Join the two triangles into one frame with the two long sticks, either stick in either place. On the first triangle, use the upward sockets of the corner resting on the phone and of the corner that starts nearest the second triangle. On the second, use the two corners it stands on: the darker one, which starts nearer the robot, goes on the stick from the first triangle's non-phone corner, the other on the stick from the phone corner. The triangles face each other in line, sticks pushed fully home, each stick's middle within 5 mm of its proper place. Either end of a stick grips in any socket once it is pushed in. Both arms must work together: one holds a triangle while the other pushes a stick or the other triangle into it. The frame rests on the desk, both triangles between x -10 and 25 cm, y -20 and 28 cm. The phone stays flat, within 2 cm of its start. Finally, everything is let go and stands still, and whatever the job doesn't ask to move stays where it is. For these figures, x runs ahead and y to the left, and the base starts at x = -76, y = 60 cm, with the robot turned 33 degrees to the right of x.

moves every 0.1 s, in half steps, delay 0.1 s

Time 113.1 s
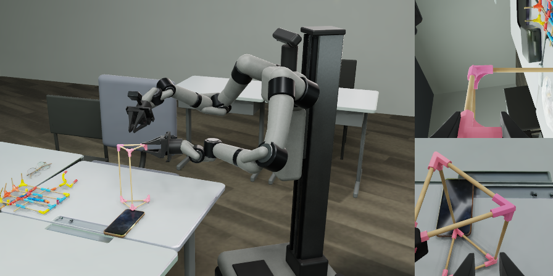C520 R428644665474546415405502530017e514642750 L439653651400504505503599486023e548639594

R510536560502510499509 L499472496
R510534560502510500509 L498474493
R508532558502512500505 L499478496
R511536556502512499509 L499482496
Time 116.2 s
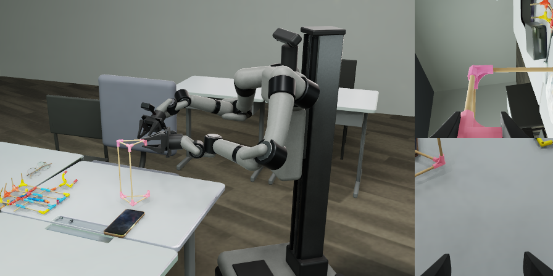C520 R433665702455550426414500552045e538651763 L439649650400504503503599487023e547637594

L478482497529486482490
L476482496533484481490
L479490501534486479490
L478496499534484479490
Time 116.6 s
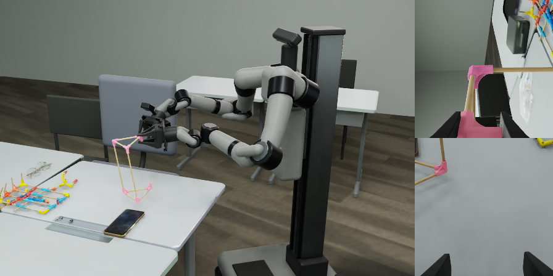C520 R433665702455550426414500552045e538651763 L435645649401514495514599507024e544639597

L478498499534484479490
L479502501534486479490
L480508499534486479490
L480518499534486478490
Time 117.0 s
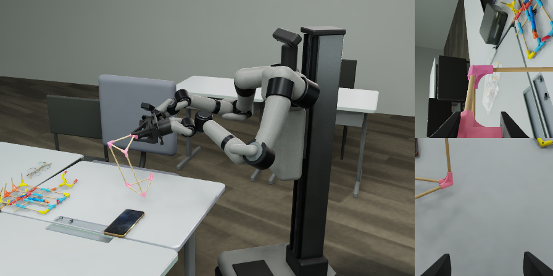C520 R433665702455550426414500552045e538651763 L431643648405528489524592531024e539642604

L478530499534486478490
L478538499534486478490
L479546501534486478490
L479546501534486478490
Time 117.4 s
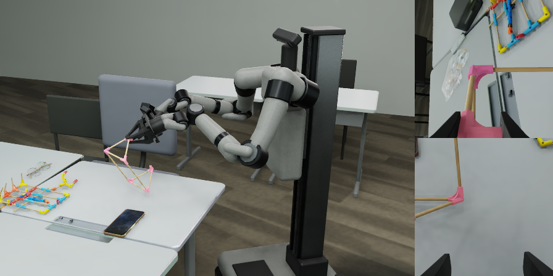C520 R433665702455550426414500552045e538651763 L426647647411543487530579553024e535645611

L481544502534484478490
L481544502534484479490
L480546505536486480490
L480554505536486478490
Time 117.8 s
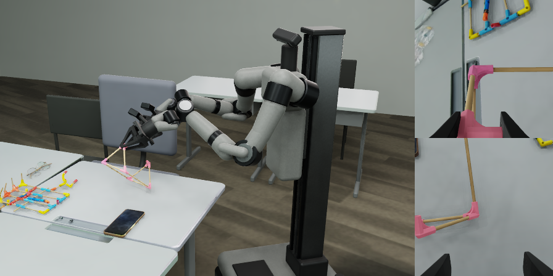C520 R433665702455550426414500552045e538651763 L422653645418556488532561572024e531647621

L481556503536486478490
L482558508536488478490
L482560508536488480490
L481564510536488480490
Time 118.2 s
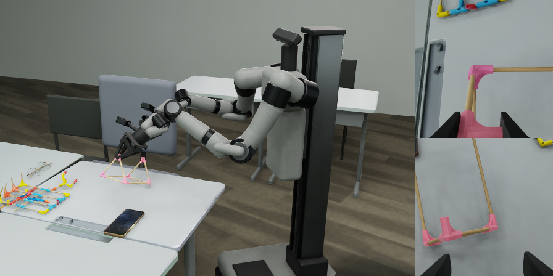C520 R433665702455550426414500552045e538651763 L417663643428569493529539587024e528647630

L479564509536488480490
L481560512533488481490
L482550514528490486490
L482534516523494491490
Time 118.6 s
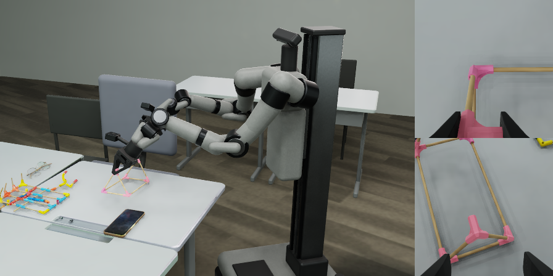C520 R433665702455550426414500552045e538651763 L414677642439579502523515596024e524644638

L485522513516496496490
L487520509511498497490
L491520510511498497490
L492514506509498498490
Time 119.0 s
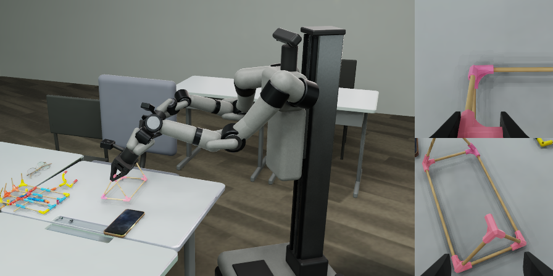C520 R433665702455550426414500552045e538651763 L412683643443582508519504598024e521641641

L494510507
L496510509
L498514508
L498516508
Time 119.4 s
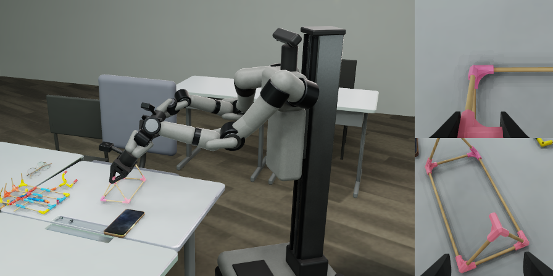C520 R433665702455550426414500552045e538651763 L411684642443581509519503598024e520640642

L501516506
L501512506
L501510506
L501510506
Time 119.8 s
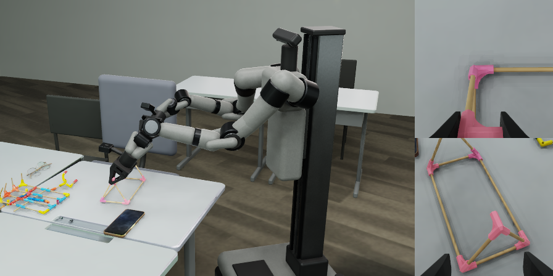C520 R433665702455550426414500552045e538651763 L411685643442581509519503598024e520640642

L501508506
L502508507
L502508507
L503508505
L503508505
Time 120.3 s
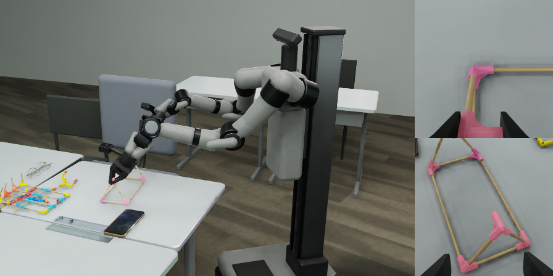C520 R433665702455550426414500552045e538651763 L411685643442581509519503598024e520640642

L503508503
L503508503
L504506501
L504506501
L504506501500500498527
L504506501500500498527
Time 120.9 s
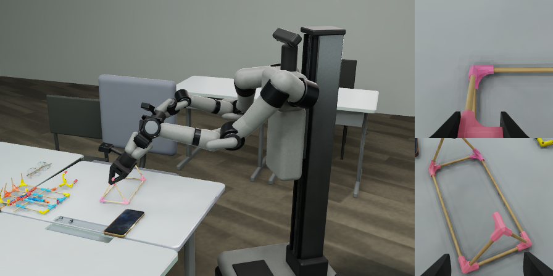C520 R433665702455550426414500552045e538651763 L411685643442581509519502598024e520640642

L504506501500500498524
L497490497500500502506
L493484496
L495486497
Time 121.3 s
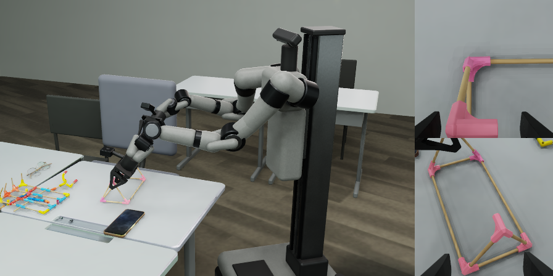C520 R433665702455550426414500552045e538651763 L412689644444582510519501598049e521641642

L494488499
L496492499
L498496500
L505490497
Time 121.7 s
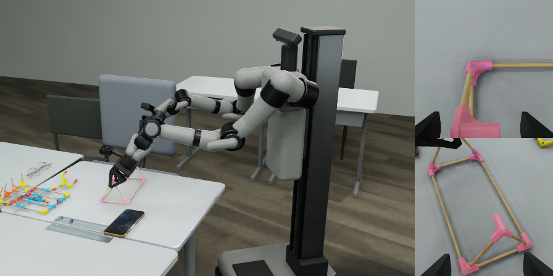C520 R433665702455550426414500552045e538651763 L412688644443582510519501598049e521640642

L511482497
L524470496
L534470502502502499500
L545464503512508501500
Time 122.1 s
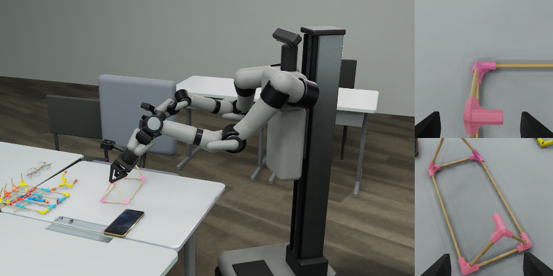C520 R433665702455550426414500552045e538651763 L413681643442581509518502598049e522643640

L550460504518514502500
L554458505522518503500
L556458508526520504500
L557456510526522504500
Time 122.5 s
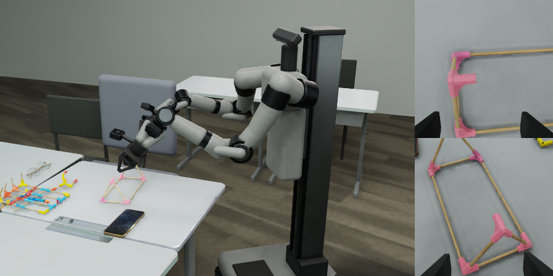C520 R433665702455550426414500552045e538651763 L422670644440576527529489595049e528649632

L557458510526522504500
L544470507520516503500
L532482504514510501500
L518496500506504499500
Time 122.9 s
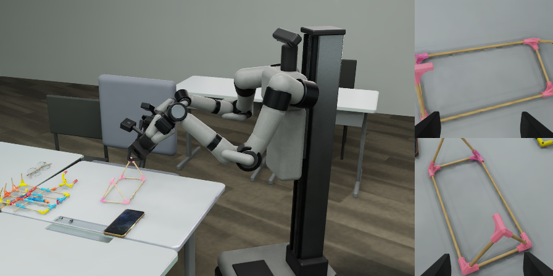C520 R433665702455550426414500552045e538651763 L431661647442568546542477588049e533652624

L510502502
L505506503
L505506503
L505506503
L505506503
L503504503
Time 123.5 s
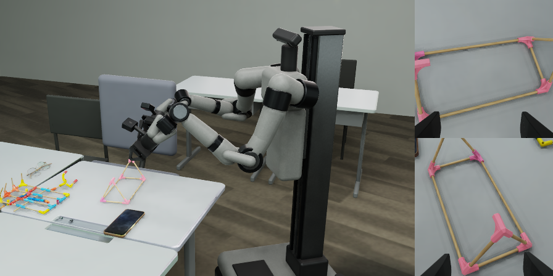C520 R433665702455550426414500552045e538651763 L432661647443567547543475587049e534653622

hold
hold
hold
hold
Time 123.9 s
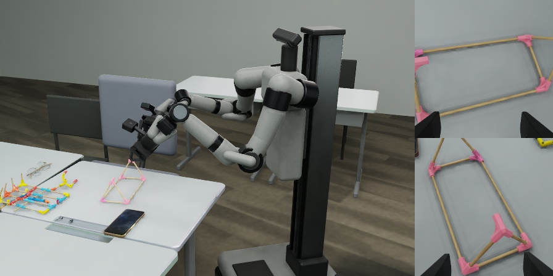C520 R433665702455550426414500552045e538651763 L433661647443567548543475587049e534653622

hold
hold
hold
hold
